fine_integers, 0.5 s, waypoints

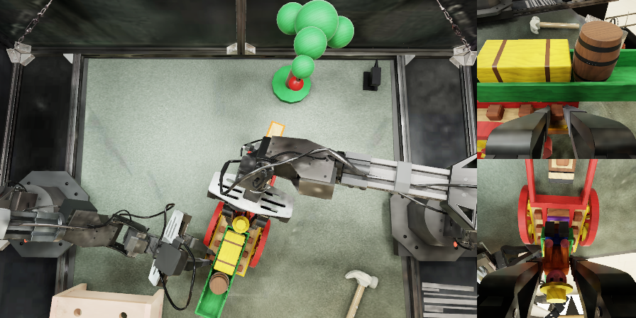R -16 -5 182, -47 17 -87, -30 -95 -2, 28. L -90 64 103, -30 -82 -49, -94 35 0, 11. Camera 14 -3 861, 15 1 -99, 1 -100 0
-1556,-476,18214,-29088,4406,7740,2770,-8998,6380,10260,12416,-17846,7273,1106

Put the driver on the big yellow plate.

-1339,-593,17573,-29124,4493,7806,0,-9016,6384,10259,12404,-17852,7266,0
